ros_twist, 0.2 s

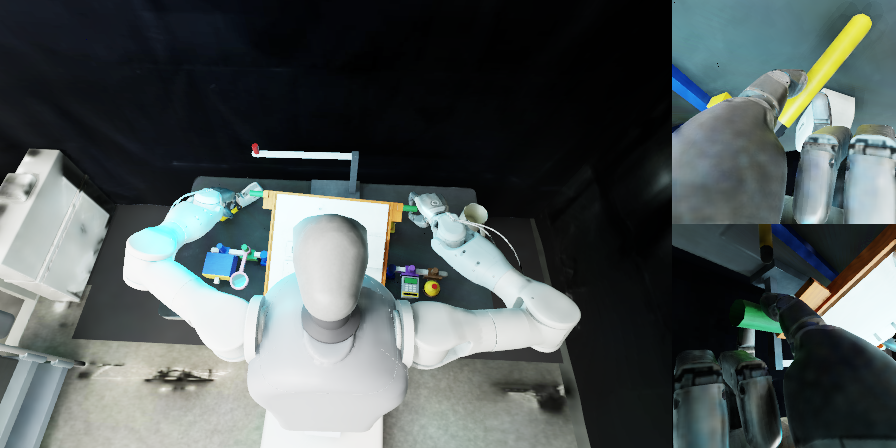R 468 -259 212, 41 22 -88, -91 8 -40, 19, tips -44 -83 197, -42 -110 197, -24 -78 97, -3 -79 92, 16 -86 81. L 521 393 70, -3 2 -100, 98 18 -3, 13, tips -42 86 191, -41 109 191, -24 80 99, -4 81 93, 14 86 82. Camera -173 -13 1281, 47 1 -88, 2 -100 1

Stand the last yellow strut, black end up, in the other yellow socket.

right_twist: {linear: {x: 0.000, y: 0.000, z: 0.000}, angular: {x: 0.00, y: 0.00, z: 0.00}}
right_gripper: {position: 0.006}
right_thumb: {thumb_x: 0.000, thumb_y: 0.000, thumb_z: 0.000}
right_index: {index_x: 0.000, index_y: 0.000, index_z: 0.000}
right_middle: {middle_x: 0.000, middle_y: 0.000, middle_z: 0.000}
right_ring: {ring_x: 0.000, ring_y: 0.000, ring_z: 0.000}
right_little: {little_x: 0.000, little_y: 0.000, little_z: 0.000}
left_twist: {linear: {x: 0.016, y: -0.158, z: 0.040}, angular: {x: -0.93, y: -0.14, z: -0.05}}
left_gripper: {position: 0.000}
left_thumb: {thumb_x: 0.000, thumb_y: 0.000, thumb_z: 0.000}
left_index: {index_x: 0.000, index_y: 0.000, index_z: 0.000}
left_middle: {middle_x: 0.000, middle_y: 0.000, middle_z: 0.000}
left_ring: {ring_x: 0.000, ring_y: 0.000, ring_z: 0.000}
left_little: {little_x: 0.000, little_y: 0.000, little_z: 0.000}
